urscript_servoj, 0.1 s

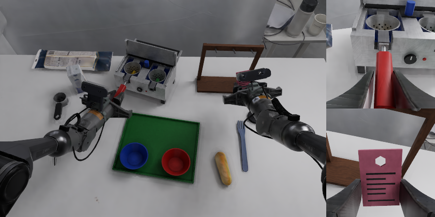R joints 21 109 -56 16 -17 -23, 508 -268 124, 88 1 -48, 10 -99 14, 42. L joints -18 116 -56 5 -34 -5, 498 129 82, 87 -32 -38, -34 -94 1, 19. Camera 39 -18 722, 54 0 -84, 0 -100 0
servoj([0.3600, 1.8965, -0.9814, 0.2795, -0.3002, -0.4068]) # right
rq_move(154) # right
servoj([-0.3071, 2.0160, -0.9820, 0.0813, -0.5902, -0.0954]) # left
rq_move(210) # left

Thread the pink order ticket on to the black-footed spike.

servoj([0.2451, 1.8133, -1.0619, 0.2061, 0.2118, -0.5369]) # right
rq_move(169) # right
servoj([-0.3021, 1.9417, -0.9798, 0.1034, -0.5190, -0.1139]) # left
rq_move(255) # left
